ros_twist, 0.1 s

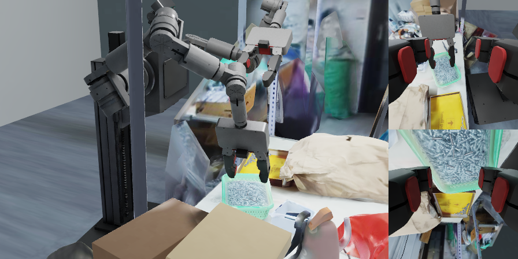R 525 -144 119, 0 49 -87, -100 0 0, 106. L 479 32 448, -10 -83 -55, -99 15 -3, 106. Base. Head 3 49. Camera 889 -1707 884, -33 88 -34, 94 35 0

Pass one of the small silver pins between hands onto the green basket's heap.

right_twist: {linear: {x: -0.002, y: -0.024, z: 0.034}, angular: {x: 0.00, y: 0.00, z: 0.00}}
right_gripper: {position: 0.106}
left_twist: {linear: {x: 0.000, y: 0.000, z: 0.000}, angular: {x: 0.00, y: 0.00, z: 0.00}}
left_gripper: {position: 0.105}
cmd_vel: {linear: {x: 0.000, y: 0.000}, angular: {z: 0.00}}
head: {pan: 0.00, tilt: 0.00}
